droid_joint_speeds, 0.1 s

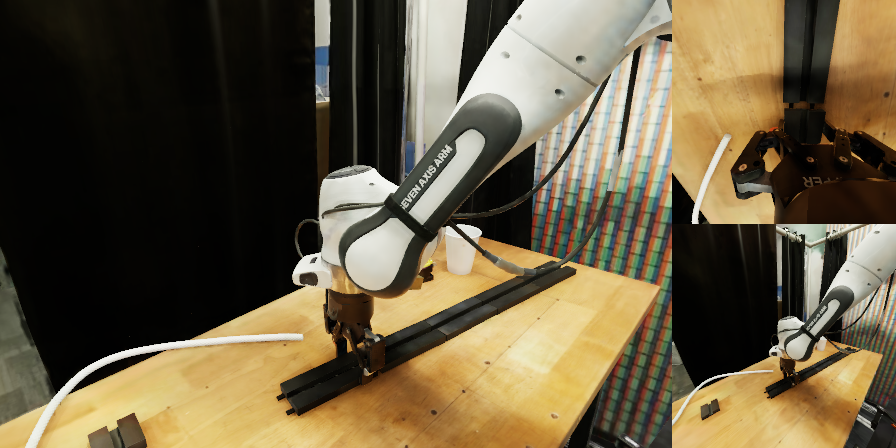R joints -1 24 18 -124 -13 145 -63, 540 171 12, 0 -1 -100, -100 2 0, 64. Camera 87 492 482, 78 -51 -35, -56 -83 -4

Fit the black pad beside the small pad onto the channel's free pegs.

[0.01, -0.01, -0.01, -0.01, 0.01, 0.00, -0.01, 0.71]
